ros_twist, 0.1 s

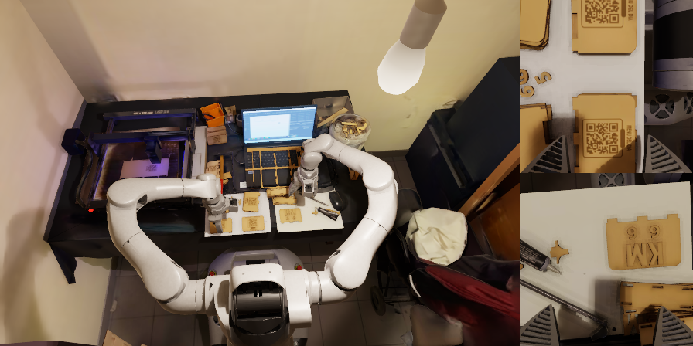R 506 -234 77, 0 0 -100, 8 100 0, 102. L 402 149 43, 0 -1 -100, -100 0 0, 76. Camera -165 7 1399, 52 -3 -86, -7 -100 0

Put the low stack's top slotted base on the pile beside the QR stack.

right_twist: {linear: {x: 0.016, y: 0.194, z: -0.039}, angular: {x: 0.00, y: 0.00, z: -0.17}}
right_gripper: {position: 0.104}
left_twist: {linear: {x: -0.021, y: 0.143, z: 0.131}, angular: {x: 0.05, y: 0.02, z: 0.04}}
left_gripper: {position: 0.076}
